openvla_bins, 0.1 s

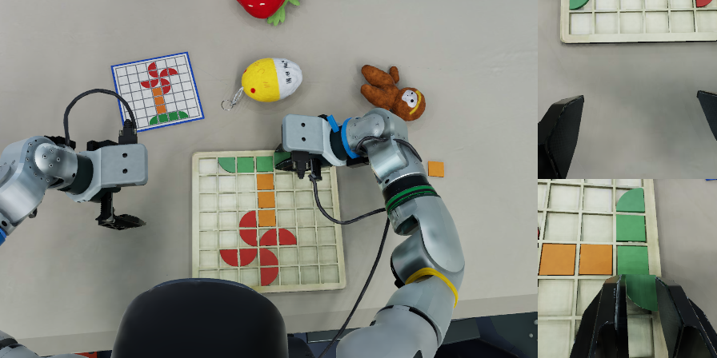R 20 -31 900, -75 18 64, -4 -97 24, 23. L -179 19 819, 50 23 83, 8 95 -30, 81. Camera 850, 7 -35 -93

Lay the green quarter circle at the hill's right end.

128 128 128 128 128 128 59 128 128 128 128 128 128 254
